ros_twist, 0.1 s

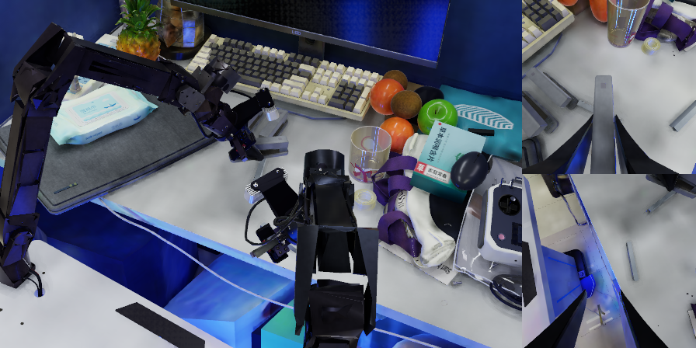R 240 -90 101, 16 54 -82, 95 -30 -1, 39. L 448 79 67, 44 -47 -77, -70 -72 4, 27. Camera -461 -510 1024, 61 39 -69, 54 -84 0

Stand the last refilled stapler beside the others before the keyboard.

right_twist: {linear: {x: 0.000, y: 0.000, z: 0.000}, angular: {x: 0.00, y: 0.00, z: 0.00}}
right_gripper: {position: 0.040}
left_twist: {linear: {x: 0.098, y: -0.021, z: 0.001}, angular: {x: 0.06, y: 0.01, z: 0.75}}
left_gripper: {position: 0.016}
